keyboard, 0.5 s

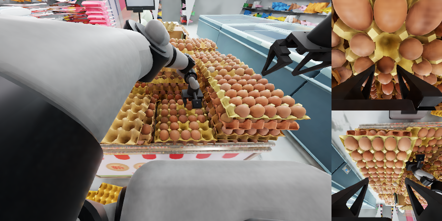R 340 148 295, 0 95 30, -100 0 1, 89. L 136 424 443, 0 100 0, -100 0 -5, 54. Base. Camera 526, -1 73 69, 100 1 0

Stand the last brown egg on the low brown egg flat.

R> x1 L> d3 r49 s7 k1
